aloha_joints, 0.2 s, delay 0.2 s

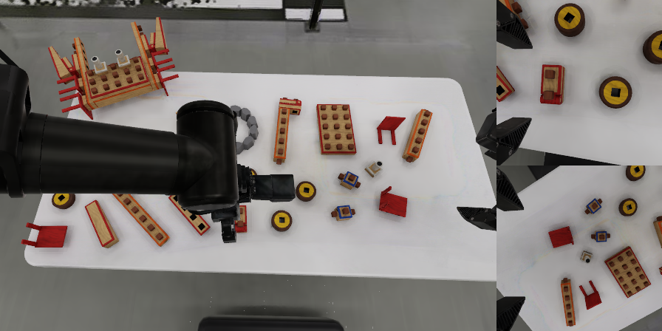R joints -102 -74 86 -134 -73 87 12, 391 -303 254, 29 0 -96, 83 -49 25, 103. L joints 76 149 56 -112 76 59 -8, 371 132 67, 2 0 -100, -100 -10 -2, 88. Camera 213 86 740, 39 1 -92, 2 -100 0
[1.332, 2.599, 0.983, -1.947, 1.326, 1.038, -0.142, 0.86, -1.776, -1.286, 1.497, -2.331, -1.268, 1.514, 0.218, 1.00]

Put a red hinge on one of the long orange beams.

[1.362, 2.655, 0.989, -1.902, 1.311, 1.028, -0.160, 0.85, -1.776, -1.286, 1.497, -2.331, -1.268, 1.514, 0.218, 1.00]
